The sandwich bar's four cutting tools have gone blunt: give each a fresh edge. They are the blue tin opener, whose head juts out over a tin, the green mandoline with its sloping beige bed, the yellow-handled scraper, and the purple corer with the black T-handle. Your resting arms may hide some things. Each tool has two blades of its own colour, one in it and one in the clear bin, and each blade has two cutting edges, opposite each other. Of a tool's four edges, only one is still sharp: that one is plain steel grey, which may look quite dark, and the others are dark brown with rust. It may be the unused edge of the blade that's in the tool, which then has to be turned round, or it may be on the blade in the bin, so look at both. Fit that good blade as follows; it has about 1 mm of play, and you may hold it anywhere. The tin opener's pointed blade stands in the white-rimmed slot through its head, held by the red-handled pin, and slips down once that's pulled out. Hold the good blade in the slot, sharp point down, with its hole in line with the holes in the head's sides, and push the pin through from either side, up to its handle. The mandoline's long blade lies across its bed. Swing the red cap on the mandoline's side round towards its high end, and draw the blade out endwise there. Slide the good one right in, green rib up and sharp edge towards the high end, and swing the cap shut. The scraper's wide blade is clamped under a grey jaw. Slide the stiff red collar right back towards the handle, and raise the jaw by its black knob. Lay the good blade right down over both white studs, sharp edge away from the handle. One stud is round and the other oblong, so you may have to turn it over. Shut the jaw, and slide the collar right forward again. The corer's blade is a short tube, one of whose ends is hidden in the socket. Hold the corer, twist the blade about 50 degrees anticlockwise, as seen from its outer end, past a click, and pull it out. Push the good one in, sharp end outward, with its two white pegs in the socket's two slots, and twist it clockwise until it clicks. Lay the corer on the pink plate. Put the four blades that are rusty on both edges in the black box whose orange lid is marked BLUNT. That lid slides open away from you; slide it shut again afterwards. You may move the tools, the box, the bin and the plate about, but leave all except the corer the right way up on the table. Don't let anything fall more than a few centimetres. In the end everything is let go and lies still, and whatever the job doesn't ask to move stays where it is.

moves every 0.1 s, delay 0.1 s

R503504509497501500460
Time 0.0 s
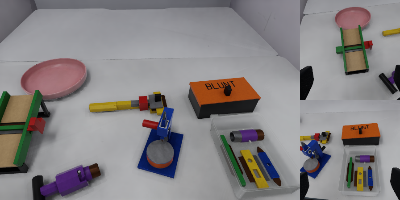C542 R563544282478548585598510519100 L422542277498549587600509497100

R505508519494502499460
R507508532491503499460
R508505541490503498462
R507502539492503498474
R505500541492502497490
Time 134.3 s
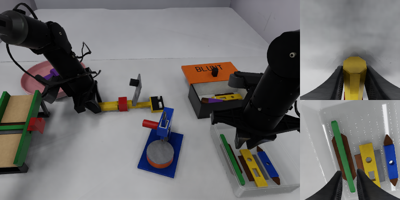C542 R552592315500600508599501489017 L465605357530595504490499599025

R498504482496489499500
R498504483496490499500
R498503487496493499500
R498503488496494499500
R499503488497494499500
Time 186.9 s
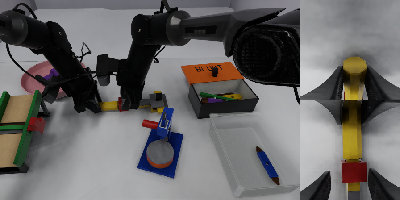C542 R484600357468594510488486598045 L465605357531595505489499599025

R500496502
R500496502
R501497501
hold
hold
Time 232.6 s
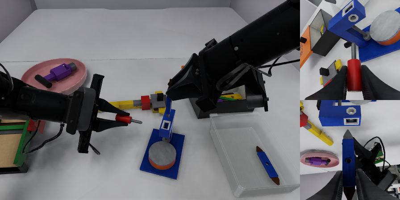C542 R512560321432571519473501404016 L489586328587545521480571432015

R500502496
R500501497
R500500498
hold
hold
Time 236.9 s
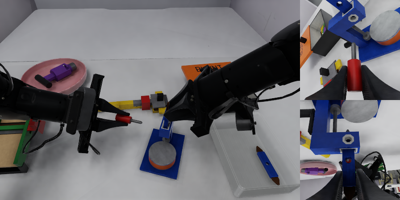C542 R511574320431570517474498403016 L489586328587545521480571432015

R500508501
R501508501
R501508501
R501508501
R501509501
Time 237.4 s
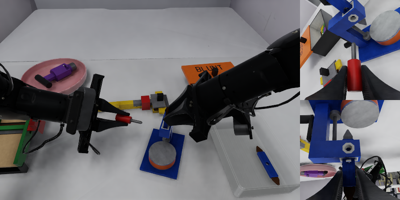C542 R511577320431570517474498403016 L489586328587545521480571432015

R501507501
R501507501
R501506502
R501505502
R501503501
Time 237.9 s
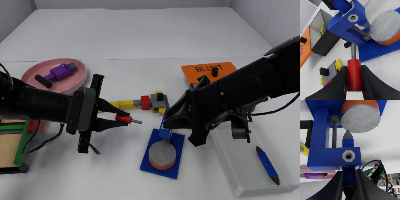C542 R511579320431570517474498403016 L489586328587545521480571432015

R501501501
hold
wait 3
L505500497500499501490
L509500495
L510500494
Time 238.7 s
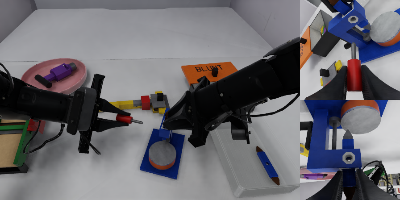C542 R511580320431570517474498403016 L490586327587545520479571433015

L507502495
L506503496
L506503496
L506503496
L506503497
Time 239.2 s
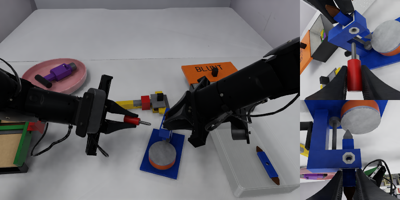C542 R511580320431570517474498403016 L495585326587545521479571433015

L504503498
L501503499
L499503499
L498503500
L498503500
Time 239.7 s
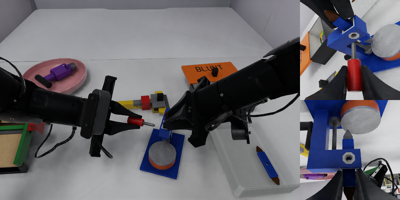C542 R511580320431570517474498403016 L496586325587545521479571433015

L498502499
L499501499
hold
hold
hold
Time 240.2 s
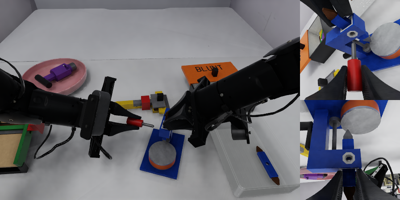C542 R511580320431570517474498403016 L496586325586546521479571432015

L502500499
L504500499
L506500498
L508500498
L507500499
L507500499
L507500500500499500490
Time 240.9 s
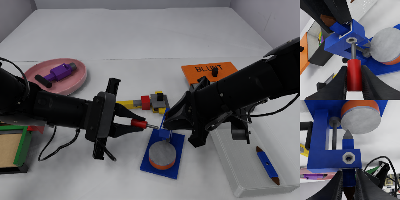C542 R511580320431570517474498403016 L498586324586546521479570432015

L507500500
L508500500
L509500499
L509500499
L510500498
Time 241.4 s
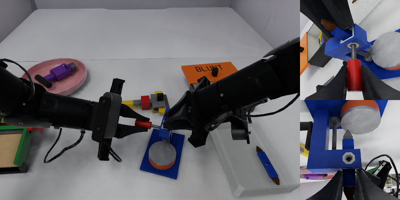C542 R511580320431570517474498403016 L501586324586546522480570431015

L510500499
L510500499
L510500498
L511500498
L509500498
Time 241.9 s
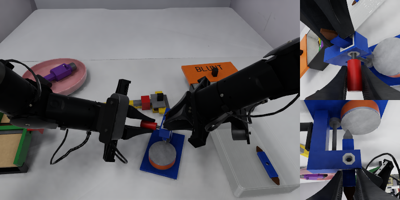C542 R511580320431570517474498403016 L504586323586547523480570431015

L509500499501501499490
L509500499
L508500499
L506500500
L504500500
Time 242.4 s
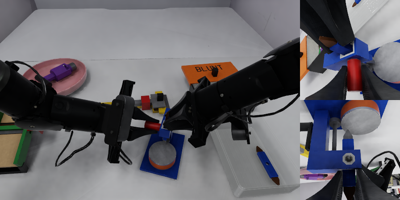C542 R511580320431570517474498403016 L506586322585546523480570432015

L504500500
L504500500
L504500500
L504500500
L503500500
L502500499
L502500499
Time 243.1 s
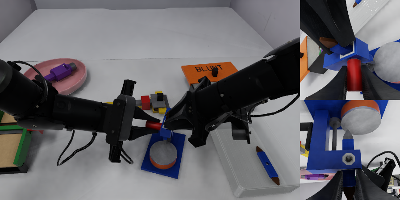C542 R511580320431570518474499404016 L506586323586546523480571432015

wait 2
R499499499500500500516 L501500499500500500521
R499500499500500500516 L501500499500500500521
R499500499500500500513 L501500499500500500516
L498499502
L497499502
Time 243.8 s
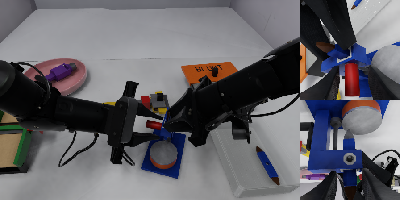C542 R512580321432570519473499404030 L507586322586546522479571432035

L498499502
L498499502
L490496501
L482493499
L474489498504499503500
L470488496507499505500
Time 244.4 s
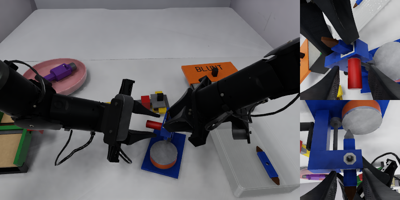C542 R512580321432570519473499404031 L505585323586546524481571433035

R506495498 L471490498512499510500
R511489496 L472493502515499513500
R515485494 L472497505517499517490
R518485492 L471500506518498518490
R513492492 L470501506517498520495
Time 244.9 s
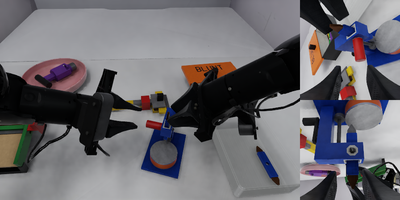C542 R514576321431570520472501404031 L495579323580551533471580447028

R507498493 L468502507517498520500
R503501494 L467502507515498521500
R502502495 L466503506515498521500
R502502495 L464503505514498522500
R502502496 L462504504513498523500
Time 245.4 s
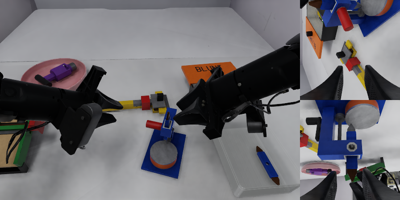C542 R516574320431570520473500404031 L484578326565560546450580466026

R502502496 L461504503511499524500
R501501498 L460505501510499524500
L460505499509500525500
L459506497508501526500
L458506496506501526500
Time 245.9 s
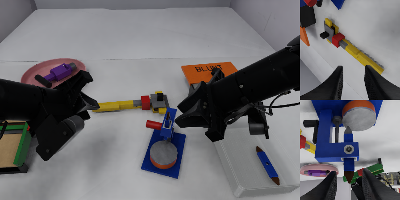C542 R517575319431570518474499404031 L470578327546569557427565480026

L457507495504501526500
L456507494503502527500
L456506493502503528500
L457506492501504528500
L459505491499503525500
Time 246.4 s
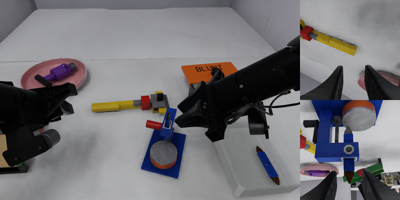C542 R517575319431570518474499404031 L456579325524576560409539487026

L468505492498501519500
L472505492497501516500
L475504492497501515500
L477503492497502514500
L480503493497501512500
